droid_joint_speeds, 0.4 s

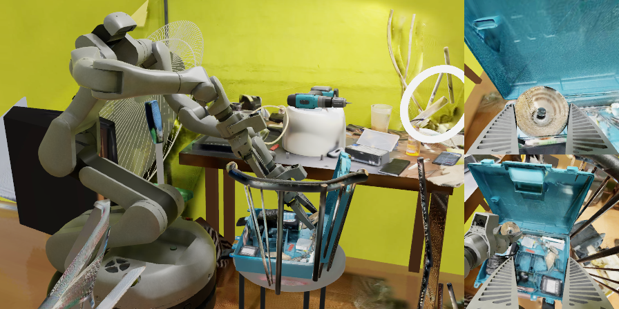R joints 48 -56 -104 -115 133 -34 -51, 592 -114 286, 51 16 -85, 30 -95 0, 95. L joints 19 -3 25 -63 -38 46 43, 717 81 67, 65 11 -75, 9 -99 -7, 97. Camera 1015 -1608 932, -32 88 -34, 94 34 0

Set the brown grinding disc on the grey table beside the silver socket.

[0.00, 0.00, 0.00, 0.00, 0.00, 0.00, 0.00, 0.20, -0.01, 0.00, -0.02, -0.05, -0.02, 0.05, 0.03, 0.24]
